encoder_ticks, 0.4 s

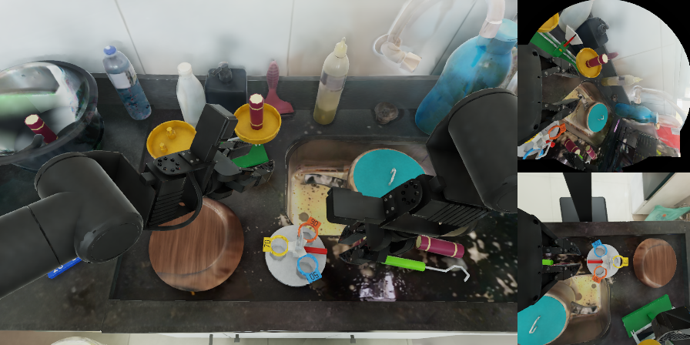R joints -106 -35 95 -122 -107 71 -8, 321 -13 87, 3 25 -97, 100 -9 0, 23. L joints 38 107 32 -129 95 18 5, 479 158 161, 59 -57 -57, -69 -72 1, 56. Camera 140 162 691, 50 -1 -87, -1 -100 0
846,1646,3126,655,833,2851,1955,23,2484,3270,2407,580,3128,2248,2100,56

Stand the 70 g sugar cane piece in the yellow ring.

833,1646,3142,653,833,2838,1959,24,2558,3447,2528,748,3335,2221,2212,56
